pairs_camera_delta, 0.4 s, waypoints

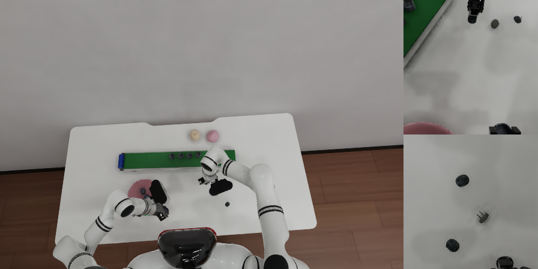R 27 220 1250, -2 39 92, -92 35 -17, 1. L -160 331 1156, 30 33 89, 47 77 -44, 24. Camera 1296, -1 -40 -92

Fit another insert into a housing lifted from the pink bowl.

R: position x=-23 y=+17 z=-16 rotation rx=-1.1 ry=-2.8 rz=-2.2 grip=-1 | L: position x=+23 y=+37 z=+64 rotation rx=+6.9 ry=+9.0 rz=+11.9 grip=-8
